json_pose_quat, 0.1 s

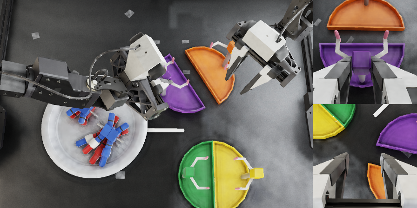R 76 -171 151, -46 47 -76, 73 69 -2, 37. L 96 -20 131, 38 -64 -66, -86 -51 0, 20. Camera -160 2 802, 28 0 -96, 0 -100 0
{"right": {"position": [0.076, -0.171, 0.151], "rotation": [0.324, -0.375, -0.859, -0.130], "gripper": 0.037}, "left": {"position": [0.096, -0.020, 0.131], "rotation": [0.203, 0.791, -0.454, 0.356], "gripper": 0.020}}

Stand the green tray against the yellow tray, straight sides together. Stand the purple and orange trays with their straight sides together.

{"right": {"position": [0.074, -0.169, 0.147], "rotation": [0.328, -0.372, -0.858, -0.131], "gripper": 0.038}, "left": {"position": [0.098, -0.032, 0.135], "rotation": [0.213, 0.781, -0.458, 0.367], "gripper": 0.000}}
